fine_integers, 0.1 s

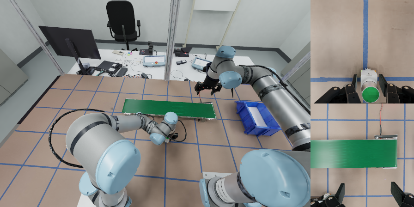R 518 -223 329, 10 -1 -100, 1 -100 1, 88. L 319 -6 24, 0 0 -100, 0 -100 0, 48. Camera -69 71 933, 62 3 -78, 7 -100 2
51774,-22282,32851,31316,156,1510,8832,31890,-634,2445,-31407,59,-16,4811

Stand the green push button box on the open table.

51775,-22283,32855,31316,157,1511,8827,31867,-622,3992,-31406,45,-12,8791
